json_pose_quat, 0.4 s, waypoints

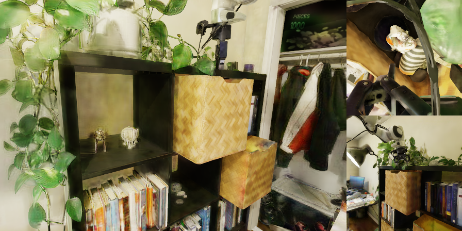R 553 82 714, 5 -11 -99, 72 -68 12, 77. Camera 78 695 646, 77 -61 -18, -61 -79 3
{"arm": {"position": [0.553, 0.082, 0.714], "rotation": [0.063, 0.918, 0.392, 0.002], "gripper": 0.077}}

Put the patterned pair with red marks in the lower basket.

{"arm": {"position": [0.550, 0.101, 0.611], "rotation": [0.035, 0.927, 0.372, 0.023]}}
